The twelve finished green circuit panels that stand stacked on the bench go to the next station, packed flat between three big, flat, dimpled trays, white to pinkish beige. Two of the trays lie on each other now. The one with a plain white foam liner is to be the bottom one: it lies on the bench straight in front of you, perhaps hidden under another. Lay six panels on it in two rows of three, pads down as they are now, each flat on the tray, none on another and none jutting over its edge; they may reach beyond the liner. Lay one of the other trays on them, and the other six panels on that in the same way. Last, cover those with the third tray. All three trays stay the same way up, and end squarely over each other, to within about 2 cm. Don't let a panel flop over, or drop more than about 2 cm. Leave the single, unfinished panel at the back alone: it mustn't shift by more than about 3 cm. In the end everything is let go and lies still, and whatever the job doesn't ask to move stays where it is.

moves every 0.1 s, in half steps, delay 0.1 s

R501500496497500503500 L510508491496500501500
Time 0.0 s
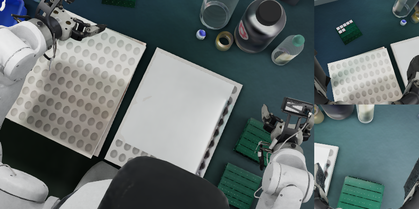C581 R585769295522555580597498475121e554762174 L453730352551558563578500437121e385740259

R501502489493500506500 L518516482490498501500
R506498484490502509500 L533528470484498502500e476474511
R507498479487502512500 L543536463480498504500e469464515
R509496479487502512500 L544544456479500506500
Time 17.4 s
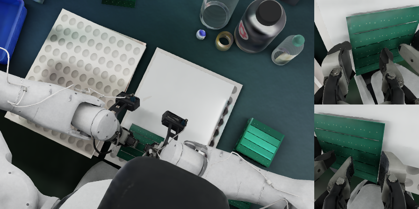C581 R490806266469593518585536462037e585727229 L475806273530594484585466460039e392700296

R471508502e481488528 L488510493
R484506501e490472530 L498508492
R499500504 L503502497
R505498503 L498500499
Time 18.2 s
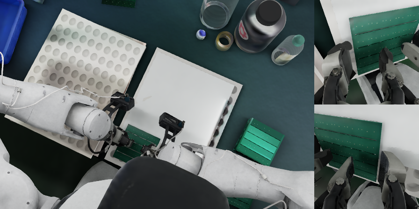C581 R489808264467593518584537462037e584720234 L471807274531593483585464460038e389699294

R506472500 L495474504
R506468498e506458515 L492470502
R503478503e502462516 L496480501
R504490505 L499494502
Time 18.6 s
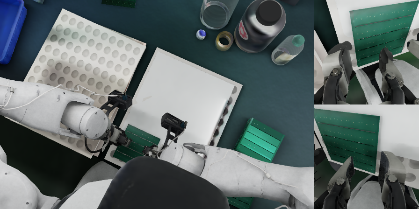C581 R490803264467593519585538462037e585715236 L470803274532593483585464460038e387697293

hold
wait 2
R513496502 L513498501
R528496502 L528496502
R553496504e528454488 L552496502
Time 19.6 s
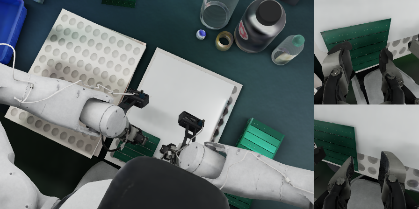C581 R504802265467592519585538463037e593703232 L484801275531594483585465461038e398701298

R574492504500504500500 L573494502
R574492504 L573494500500502500500
R574492504 L573494502
R574494506 L573494502
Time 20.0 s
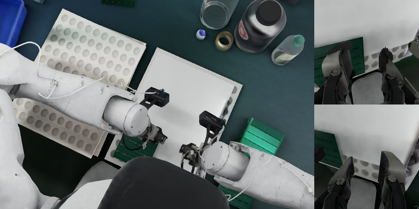C581 R520800265467592518584538462037e601696222 L500800276531594483585465460038e412704302

R574494506501504498500 L571496501499502498500
R577494507 L570496499e571496509
R574492506 L571494501e575492508
R577494507 L573492506502504499500
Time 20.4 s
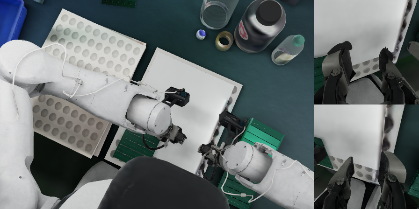C581 R534799265467593519584538462037e605691214 L515799276531593482584464460038e426705304

R577494507500504500500 L572494504
R577494507 L572494504
R577494507 L572494504
R576494505501504498500 L571494503e572488490
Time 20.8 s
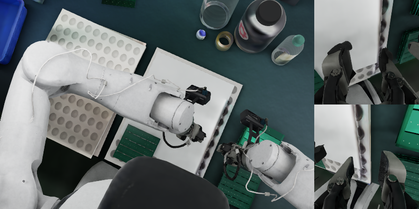C581 R548798266467592519584538461037e608688206 L529798277531593482584464458038e440705303

R576494505 L573492502e575484487
R576494505502504499500 L573494506504502501500
R577494507e508502462 L570496505
R576494505499504498500 L571494503
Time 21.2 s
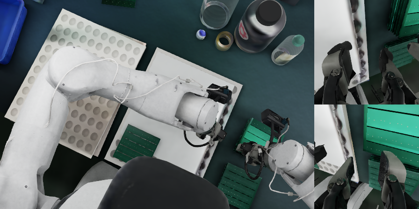C581 R561797266467592519584538460037e609686201 L542797277531594483584465458038e452703300

R571494507 L570494503500502500500
R547496505 L546494501
R542498503502504499500 L537496504
R540496501 L537498504
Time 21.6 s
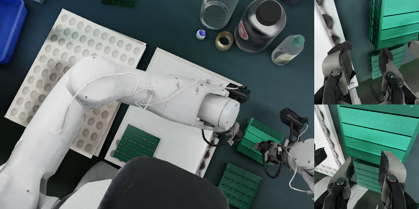C581 R573796267468592520583538459037e610686196 L554796278530594482583465457038e463703295

R542496503 L538498502
R534498503 L530500502
R530498502 L523500502
R523498500 L518500499e521492488
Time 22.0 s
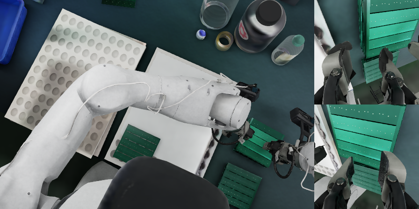C581 R580796267468592520583538459037e610686195 L560795278530594482583465457038e469703292

R519498501 L516500498
R517500501 L515500500
R517500501 L512500499
R516500499 L512500499
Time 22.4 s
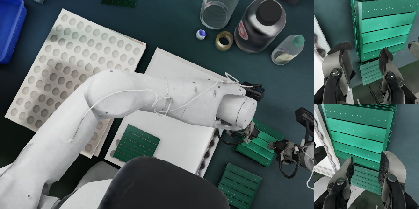C581 R582795267468592521583538459037e610686195 L563795278530594482583465457038e472702290

R516500499 L512500499
R512498499 L508500498
R506498500 L503502497
L501502496
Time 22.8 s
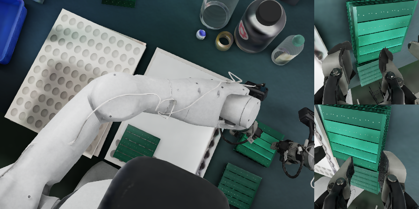C581 R584795267468593521583538459037e610686194 L565795279530594483583465457038e473702288

L499502496
L499502496
L499502496
L499502496
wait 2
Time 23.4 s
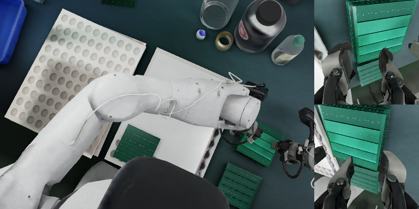C581 R584795267468593521583538459037e610686194 L565795278530594482583465457038e474703288

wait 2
R500512500500504500500 L502512499499504498500
R500522500 L504522499499506498500
R498530499 L504530499
R496530501498502501500 L506530498501502502500
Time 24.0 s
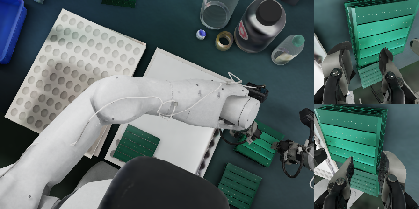C581 R585798268469592522582538457037e610687195 L565798278531593481582464455038e474704287

R496522499 L502522499
R495514497 L502512499
R490506503 L506504498
R485502506 L510500493
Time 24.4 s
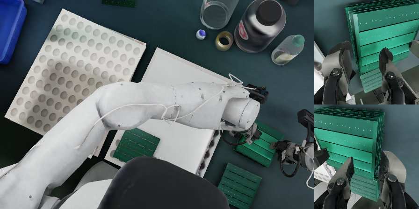C581 R585801268469593521581537456037e610688197 L566802278530594481582465454038e476707284

R483500507 L513498494e506514490
R483502505 L511500495e504516491
R488500503 L509496493
R490496501 L505492495
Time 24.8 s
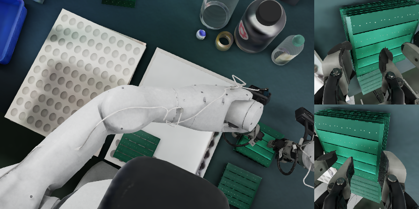C581 R583801269469593521581537455037e610688198 L568802277529594482582465454038e477708282

R488486501 L507482494
R488476503 L507474494
R488482503 L509478495
R488492503 L507488494
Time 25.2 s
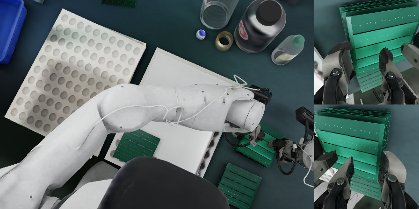C581 R583799269470593521581536455037e610687197 L568799277529594482582466454039e477707283

R488498501 L506492492
R488498501 L506492492
R490498501 L506492492
R490498501 L507492494
R490498501 L507492494
R490498501 L507492494
R479498506 L497494497
R467498509 L485494500
R448498515501496502500 L466494505
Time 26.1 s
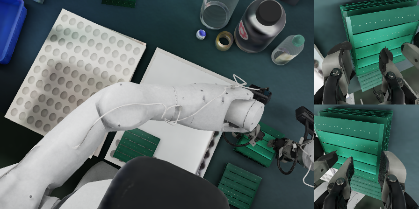C581 R582799269470593521581536455037e610687198 L567799278529594482582466454039e475707285

R435500519501494502500 L453494509
R424500519501494502500 L444494514498498499500
R419500521501494504500 L439494513
R417500522501494504500 L435494514
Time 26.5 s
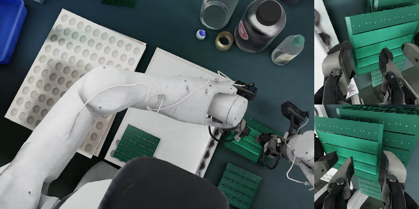C581 R570799274470593521582537456037e608688204 L554800281529594482582466455039e464706294

R416500520 L435494514498498499500
R416500520 L435494514
R414502520501494502500 L436496516
R417502522501494502500 L436498516499498498500
